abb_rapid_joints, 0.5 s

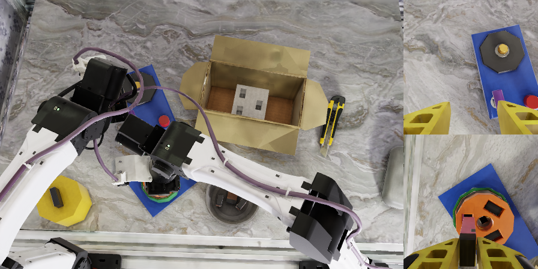R joints 63 121 109 -65 -10 -35, 187 121 129, -4 29 -96, 99 15 0, 13. L joints -24 80 71 -51 -22 -29, 337 232 207, 56 17 -81, 24 -97 -4, 38. Camera -3 -5 935, 35 3 -94, 4 -100 -2
T_ROB_R: MoveAbsJ [62.7,120.9,109.4,-64.7,-9.6,-34.8], vmax, fine, tool0;
T_ROB_R: g_MoveTo 13.0;
T_ROB_L: MoveAbsJ [-24.4,80.2,71.4,-51.5,-22.2,-29.4], vmax, fine, tool0;
T_ROB_L: g_MoveTo 37.9;

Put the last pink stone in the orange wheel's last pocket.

T_ROB_R: MoveAbsJ [62.9,119.6,104.9,-61.5,-9.4,-34.8], vmax, fine, tool0;
T_ROB_R: g_MoveTo 0.0;
T_ROB_L: g_MoveTo 39.3;
